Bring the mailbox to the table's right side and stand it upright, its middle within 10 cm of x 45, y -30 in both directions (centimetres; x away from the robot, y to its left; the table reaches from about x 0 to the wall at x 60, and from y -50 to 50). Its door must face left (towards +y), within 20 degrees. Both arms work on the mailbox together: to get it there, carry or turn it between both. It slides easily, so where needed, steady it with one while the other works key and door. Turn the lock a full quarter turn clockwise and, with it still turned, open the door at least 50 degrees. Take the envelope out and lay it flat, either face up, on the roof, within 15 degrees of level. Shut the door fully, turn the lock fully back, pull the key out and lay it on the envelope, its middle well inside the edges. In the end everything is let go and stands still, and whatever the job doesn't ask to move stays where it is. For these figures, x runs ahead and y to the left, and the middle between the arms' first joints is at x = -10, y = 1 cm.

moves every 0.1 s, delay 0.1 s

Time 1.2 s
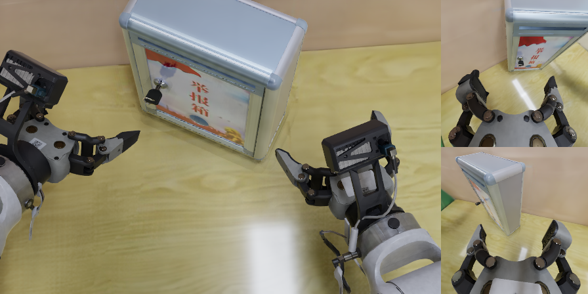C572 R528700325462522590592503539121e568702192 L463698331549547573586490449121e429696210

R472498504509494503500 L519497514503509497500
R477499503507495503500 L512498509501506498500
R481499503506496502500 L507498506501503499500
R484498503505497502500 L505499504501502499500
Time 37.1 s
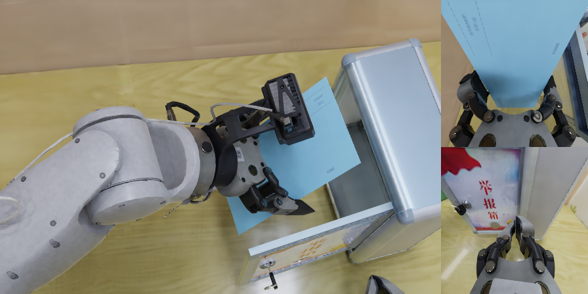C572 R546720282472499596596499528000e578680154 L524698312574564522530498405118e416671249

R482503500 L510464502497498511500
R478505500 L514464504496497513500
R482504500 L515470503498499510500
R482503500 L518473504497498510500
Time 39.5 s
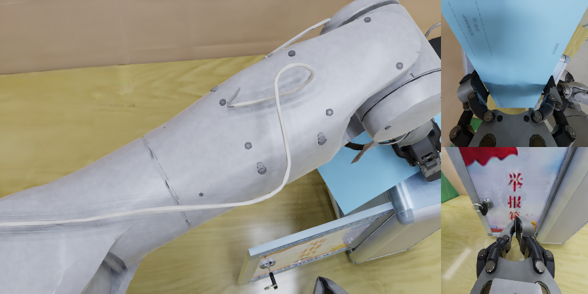C572 R530724282470498595595499530000e571684156 L553685316531594514546498411117e465630267

L499501503
hold
hold
hold
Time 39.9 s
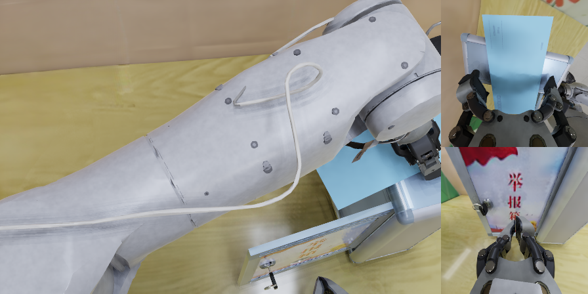C572 R530724282470498595595499530000e571684156 L552686317530594515547499412120e466628267

hold
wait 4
R496499508 L498496499
R493498517 L496493499
R489498527500503500500 L491487499
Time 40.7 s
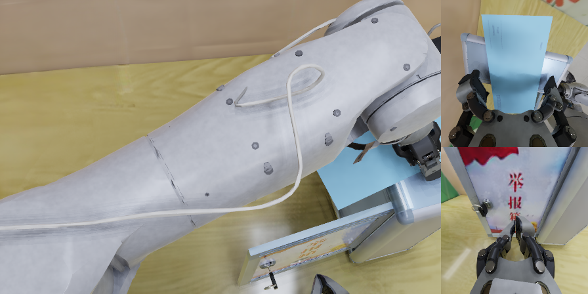C572 R529724284470499595595499530000e570685157 L552685317529594515547500412120e465628267

R487499533500506500500 L488482500501501499500
R490498522500505501500 L492487501
R494497519501505501500 L486488501502503497460e473490506
R497501520500507500500 L478486501504505494460e458490508
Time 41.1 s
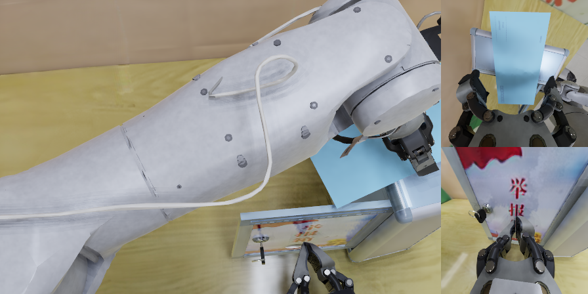C572 R526723294477498597597499523000e564691164 L549680316531594515545500411114e458626269

R498500524500508500500 L465486507508508492460
R499499524500507500500 L464489506509511490461
R500499515500504501500 L476495503505507494473
R502499515500505501500 L476496503506507493486
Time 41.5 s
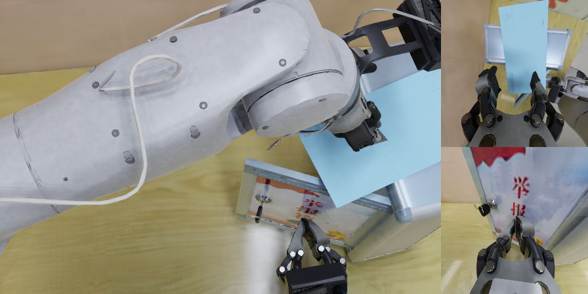C572 R526723302486498599599499514000e558694169 L538675319543588520535504406059e438625271

R506501518499507500500 L473494503509511490500
R508500522500508500500 L465500508511511490500
R510499521500508500500 L471504507512511491500
R511499518500508500500 L477511506512512492500
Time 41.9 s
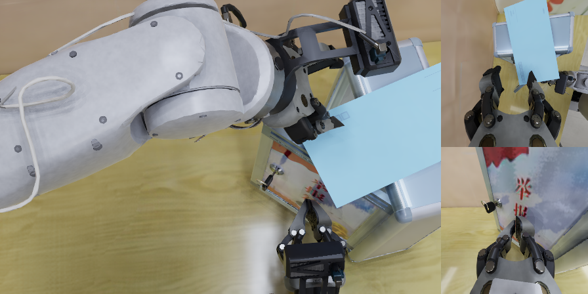C572 R528723308494499600600499506000e554696173 L529673321556579523523512403051e423627269

R512499517500508500500 L480515508512512493500e472523487
R512501515500508500500 L482517508512511493500e477524487
R512500513500508501500 L483516508512511492500
R511500510500508501500 L482516508513512493500
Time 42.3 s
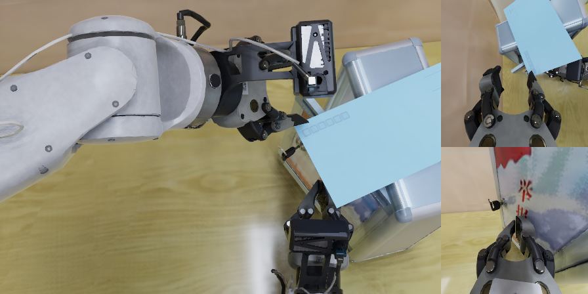C572 R533723315506499600600499493000e549697179 L521678324571565526506531405051e410636264

R510500509500508500500e499504512 L481518509513511494500
R505500500500502500500e511503503 L484520508513510494500
R500499492500495500500 L487522506514509494500
R501500478500489499500 L492526502515508495500
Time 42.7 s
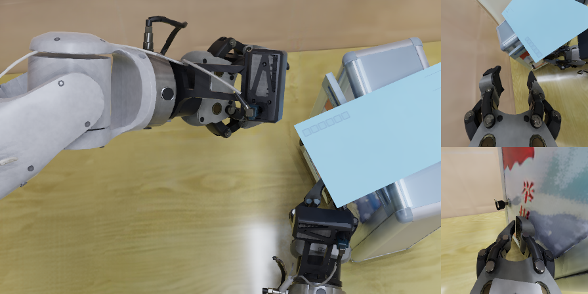C572 R535723317513498599599500487000e550698181 L516683328582552525495550414051e405642260

R502500469499485500500 L495528500515507495500
R508500463499486499500 L499527497514506496500
R513499462500488499500 L500527497514504496500
R512501470500491499500 L501520496511504497500e502517494
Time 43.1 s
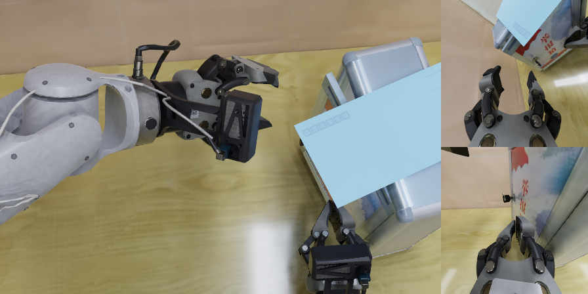C572 R536722305494498600600500506000e561695171 L515692329588539528492569428051e404648257

R513501471499493499500 L501521495509504498500
R514498468499493499500 L502517499511503496500
R515499467499493499500 L502520498511503497500
R518500472499494499500 L503525496513504497500
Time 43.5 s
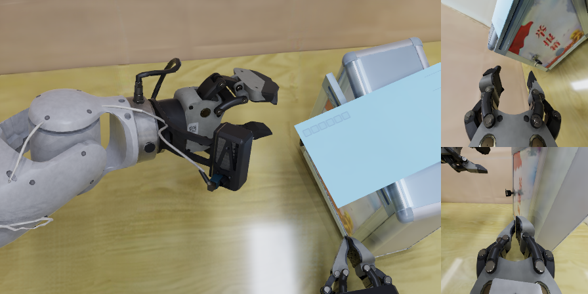C572 R540721293483498599599500517000e571688162 L516699328591529529493581442051e406654256

R520499477499494499500 L505527495516505495500
R523499489500496499540 L508534493516504495500
R523499500500497500540 L510535493515502495500
R514499503500499500540 L508523494508501497500
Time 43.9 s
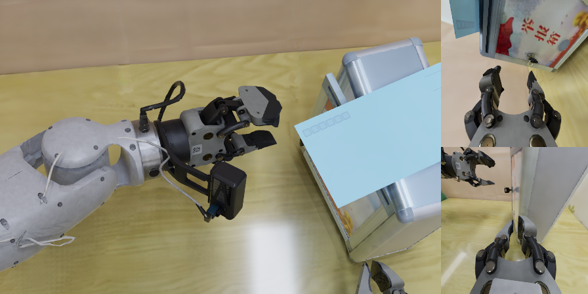C572 R546720286477499597597499523009e579683157 L518707327594516529496592461051e411661255

R513499503500499499540 L507520494505500498500
R513499504500499500540 L508516496508500496500
R515499505500499499540 L510520494507500497500
R509500503500499499540 L506514496503500499500
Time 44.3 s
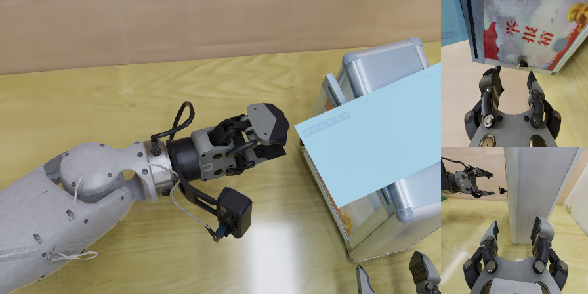C572 R552720288475498597597499525078e582682158 L522715325595506530502597474051e419668254

R509500503500500500535 L503508497502500499500
R509500503499500500520 L502506498
R510499503500499500507 L503507498501500499500
R509499502 L503505498502500499500
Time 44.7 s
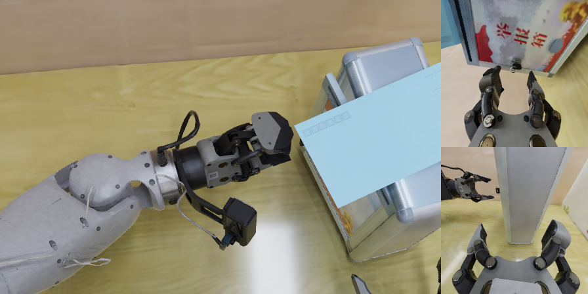C572 R556720289475499597597499525119e584682158 L523719324595503530504597478051e423671253

R508500502 L502505499
R507500503 L501503499
R507499503
R507499502
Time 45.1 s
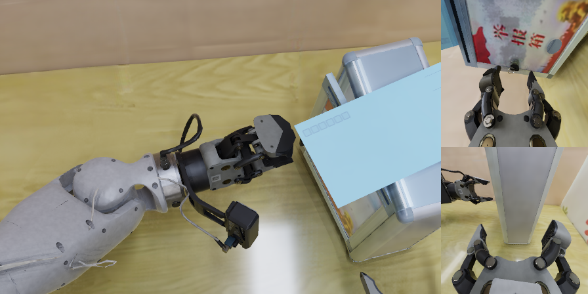C572 R558720289474498597597499526119e585682159 L524720324595502530504598479051e425672253

R504500501
hold
hold
hold
